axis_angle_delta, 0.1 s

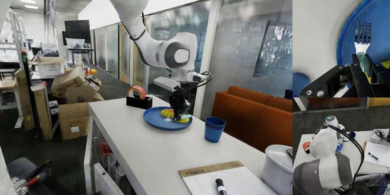R 584 -228 53, 0 -1 -100, 57 82 -1, 15. Camera -36 -402 349, 83 45 -32, 49 -87 5

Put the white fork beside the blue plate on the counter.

position: -0.4 1.2 0.5; rotation: 0.01 -0.01 1.00 2.7; gripper: 0.0
